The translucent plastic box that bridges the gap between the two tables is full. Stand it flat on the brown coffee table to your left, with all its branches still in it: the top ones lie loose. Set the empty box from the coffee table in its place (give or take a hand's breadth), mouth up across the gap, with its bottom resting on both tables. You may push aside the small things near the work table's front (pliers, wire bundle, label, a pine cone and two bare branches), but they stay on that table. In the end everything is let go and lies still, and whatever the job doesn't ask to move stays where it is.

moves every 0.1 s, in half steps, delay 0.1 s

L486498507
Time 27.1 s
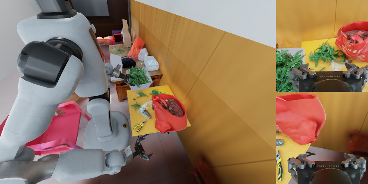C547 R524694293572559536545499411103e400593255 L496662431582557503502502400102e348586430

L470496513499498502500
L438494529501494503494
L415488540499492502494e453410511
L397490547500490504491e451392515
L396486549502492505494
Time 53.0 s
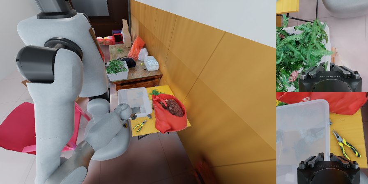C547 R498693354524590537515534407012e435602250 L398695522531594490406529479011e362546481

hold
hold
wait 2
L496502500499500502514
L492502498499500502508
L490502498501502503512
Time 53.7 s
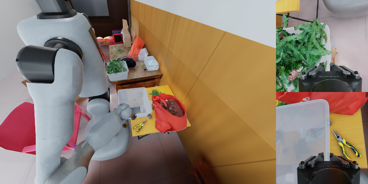C547 R498693354524590537515534407012e435602250 L398694522531594490407529478016e362545481

L487500494501502503507e517484516
L486488496499502502506e519470520
L484478497
L478456499499502502505
L474440499
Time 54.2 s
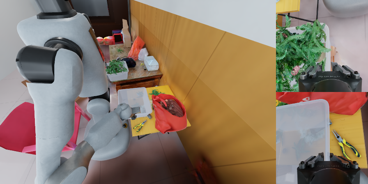C547 R498693354524590537515534407012e435602250 L396691523532594490407529479026e364541484

L470426497499500502506
L473420496
L492436470494490499505e446462445
L512452446491480496500e433480430
L540468413490470489505
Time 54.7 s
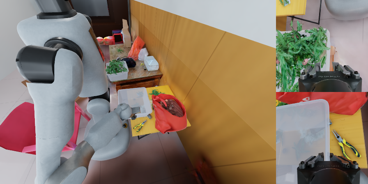C547 R498693354524590537515534407012e435602250 L392672522533594491409530472034e356527475

L556480396488464488500
L558486379485464489505e439500413
L559486382486462487500e433516397
L566482385487460485505
L567484383484464486500
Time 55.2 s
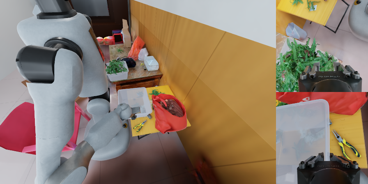C547 R498693354524590537515534407012e435602250 L405665500547588499430536439040e341525453

L565486382483466488506e458530395
L565488387483466490500e458546382
L577488390481466489505
L580488394480470491500
L580490394479472493500e489536433
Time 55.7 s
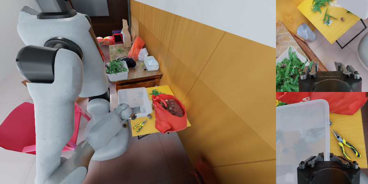C547 R498693354524590537515534407012e435602250 L418662477554584505457532416047e333530432

L581492396479472493500e492544441
L586494399477474492500
L587496401475476493500
L590498405473478496500
L591500407471480496500e508560526
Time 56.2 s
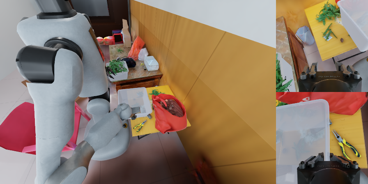C547 R498693354524590537515534407012e435602250 L439662452556582504486515402049e332543420

L596498410471482496505e513568539
L588504408470484497505
L594500409471482496500
L591502412470482497500e533598511
L582498423473486496500e533580524
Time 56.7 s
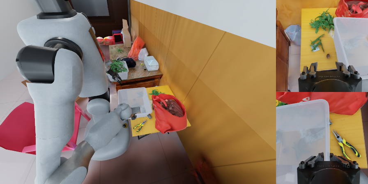C547 R498693354524590537515534407012e435602250 L462664432558581495507489401053e336564421

L565500435479490497500
L542500451486492498500
L527502466489496499500e516524523
L511502481e507508536
L503500488
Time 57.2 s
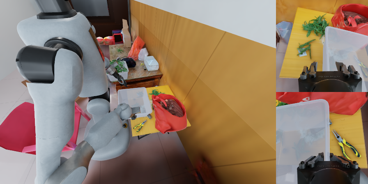C547 R498693354524590537515534407012e435602250 L474664421560579490516476404053e342577424

L499500488
L500500491
L500500491
L499500493
L500500496
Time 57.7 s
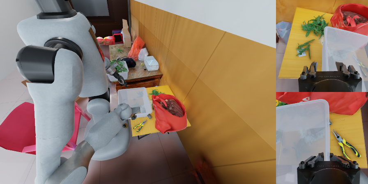C547 R498693354524590537515534407012e435602250 L475664420560579489515475404053e343578425

hold
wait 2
L510514498
L521528498
L534548498498500499490e535544544
L543562498497500501490e547552557
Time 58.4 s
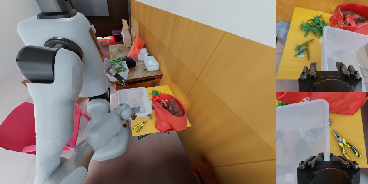C547 R498693354524590537515534407012e435602250 L478667419560579488514474404052e346582427

L541566497499500502487
L540562494500498500492
L536554494500498500490e544538538
L531548494499500502493e544530549
L521534498502502501494
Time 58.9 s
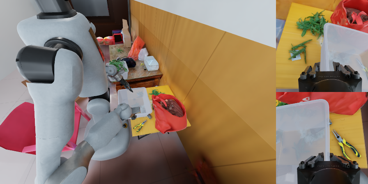C547 R498693354524590537515534407012e435602250 L488680418561579487515473405037e356593435

L514522498
L506510501500498500468e512502521
L504502502500498500469e508498521
L499500502502500501481
L501500507502500501487
